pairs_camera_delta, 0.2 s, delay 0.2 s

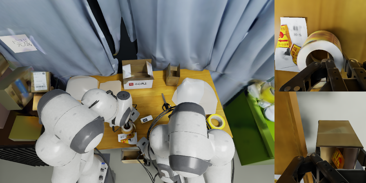R 48 417 1085, -15 43 89, 0 90 -43, 67. L -75 216 1136, -1 58 82, -16 -81 57, 19. Camera 1127, 0 -51 -86

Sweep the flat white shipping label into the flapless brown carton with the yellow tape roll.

R: position x=+0 y=+0 z=+0 grip=-1 | L: position x=+3 y=-5 z=+1 rotation rx=+0.4 ry=+0.1 rz=-0.5 grip=-19
